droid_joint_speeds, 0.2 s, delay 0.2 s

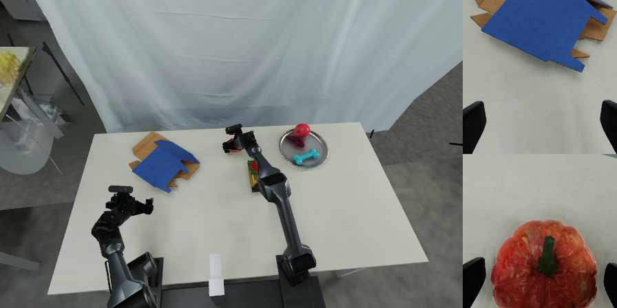R joints -8 149 -129 0 45 0, 588 -80 34, 47 16 -87, 32 -95 0, 99. L joints 27 51 -31 -35 46 56, 231 312 176, 67 -8 -74, -11 -99 0, 96. Camera -149 -11 1054, 56 -4 -83, -3 -100 3

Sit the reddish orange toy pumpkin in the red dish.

[0.00, -0.01, 0.03, -0.01, -0.03, -0.01, 0.06, 0.00, 0.00, 0.00, 0.00, 0.00, 0.00, 0.03]
